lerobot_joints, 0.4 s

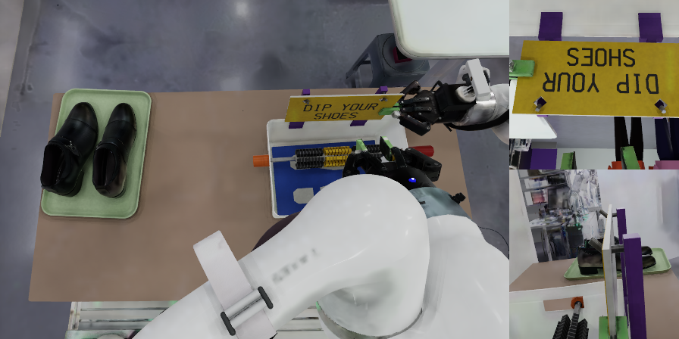R joints -46 35 36 -105 65 88 -127, 590 -297 212, -5 100 4, 100 5 -7, 5. L joints -64 19 0 -80 48 115 96, 457 -197 360, 73 -3 -68, -6 99 -10, 29. Camera 305 3 847, 23 -1 -97, -2 -100 0
{"right_j1.pos": -46.4, "right_j2.pos": 34.9, "right_j3.pos": 35.6, "right_j4.pos": -104.7, "right_j5.pos": 65.4, "right_j6.pos": 87.8, "right_j7.pos": -126.7, "right_grip.pos": 6, "left_j1.pos": -63.8, "left_j2.pos": 18.8, "left_j3.pos": -0.4, "left_j4.pos": -80.1, "left_j5.pos": 47.6, "left_j6.pos": 115.5, "left_j7.pos": 96.3, "left_grip.pos": 36}

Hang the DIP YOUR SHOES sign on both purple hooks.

{"right_j1.pos": -46.4, "right_j2.pos": 35.1, "right_j3.pos": 35.6, "right_j4.pos": -104.6, "right_j5.pos": 65.4, "right_j6.pos": 87.8, "right_j7.pos": -126.8, "right_grip.pos": 24, "left_j1.pos": -63.8, "left_j2.pos": 18.8, "left_j3.pos": -0.4, "left_j4.pos": -80.1, "left_j5.pos": 47.6, "left_j6.pos": 115.5, "left_j7.pos": 96.3, "left_grip.pos": 37}
